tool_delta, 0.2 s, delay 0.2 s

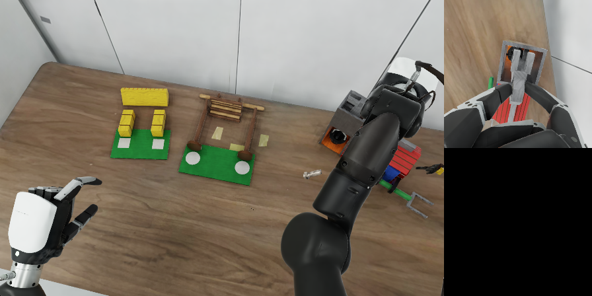R 323 567 419, -2 100 7, 45 -5 89, 13, tips -7 138 176, -4 172 170, -12 129 110, -34 125 105, -51 127 109. L -248 599 217, 61 60 52, 25 -76 60, 47, tips 55 122 171, 51 190 164, 41 132 105, 62 129 97, 78 128 96. Camera 764, 0 88 48, 100 0 0

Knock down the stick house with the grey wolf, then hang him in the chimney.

R497499506502506499487t500499500i500500500 L500500500500500500502t500501500i500500500m500500500r500500500l500500500
